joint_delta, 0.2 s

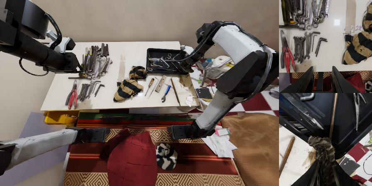R joints -5 124 115 -75 0 -40, 440 -355 115, 9 0 -100, 58 -81 5, 21. L joints -10 84 97 -83 -3 -9, 296 277 264, 33 0 -94, -1 -100 0, 30. Camera 55 4 562, 37 -3 -93, -3 -100 1

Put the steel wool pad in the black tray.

R517593642485510210490 L500500500500500500501
